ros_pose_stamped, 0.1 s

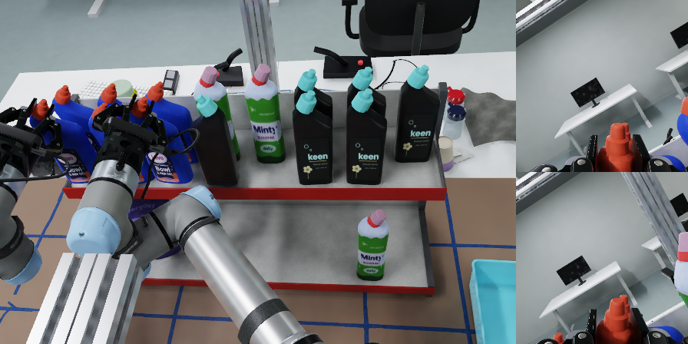R 705 179 595, 100 0 0, 0 -85 -52, 32. L 701 385 596, 100 0 0, 0 -86 -52, 31. Camera 13 -198 1196, 65 17 -74, 11 -99 -13
right_pose: {position: {x: 0.7048, y: 0.1793, z: 0.5953}, orientation: {x: -0.682, y: 0.190, z: -0.680, w: 0.191}}
right_gripper: {position: 0.0316}
left_pose: {position: {x: 0.7006, y: 0.3847, z: 0.5964}, orientation: {x: -0.681, y: 0.188, z: -0.681, w: 0.191}}
left_gripper: {position: 0.0313}

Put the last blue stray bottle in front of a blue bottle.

right_pose: {position: {x: 0.7307, y: 0.1811, z: 0.5691}, orientation: {x: -0.683, y: 0.190, z: -0.679, w: 0.191}}
right_gripper: {position: 0.0003}
left_pose: {position: {x: 0.7276, y: 0.3871, z: 0.5702}, orientation: {x: -0.682, y: 0.189, z: -0.680, w: 0.191}}
left_gripper: {position: 0.0003}
